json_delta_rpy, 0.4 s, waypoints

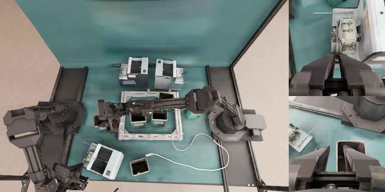R -68 230 162, -21 78 -59, 97 26 0, 23. L -260 301 99, 73 -23 -65, -30 -96 1, 2. Camera -315 4 979, 45 1 -89, 4 -100 1

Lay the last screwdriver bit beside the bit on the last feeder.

{"right": {"position": {"x": 2.0, "y": 0.0, "z": -1.0}}, "left": {"position": {"x": 4.1, "y": 0.8, "z": -8.6}, "rotation": {"roll": 1.0, "pitch": -1.1, "yaw": 0.0}, "grip": 0.00}}
